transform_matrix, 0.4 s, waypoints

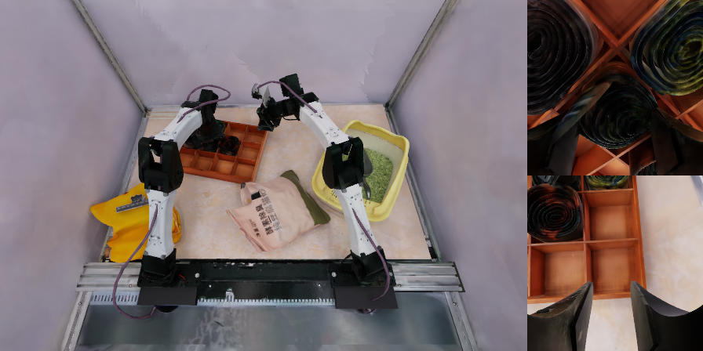R 544 10 132, 24 81 -54, 96 -29 -1, 39. L 512 228 53, 35 24 -91, 53 -85 -1, 65. Camera -117 -26 874, 50 3 -87, 0 -100 -4
right matrix: 0.164 0.958 0.235 0.544 0.516 -0.287 0.807 0.010 0.841 -0.012 -0.541 0.132; gripper: 0.039
left matrix: 0.769 0.534 0.351 0.512 0.479 -0.845 0.238 0.228 0.424 -0.015 -0.906 0.053; gripper: 0.065

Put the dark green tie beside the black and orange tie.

right matrix: 0.164 0.958 0.236 0.544 0.516 -0.287 0.807 0.010 0.841 -0.011 -0.541 0.132
left gripper: 0.080
